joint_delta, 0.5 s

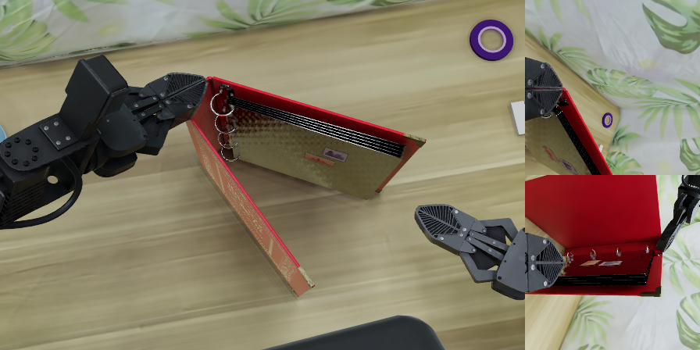R joints 62 -31 -20 -130 -27 -12 40, 260 -194 204, 62 75 -22, 76 -64 -3, 0. L joints -98 75 -100 -134 85 29 0, 427 72 323, 44 -72 -54, -85 -52 -1, 3. Camera 152 36 1108, 20 -3 -98, -15 -99 0

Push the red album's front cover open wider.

R448502533536515474517500 L506502497515487485477497
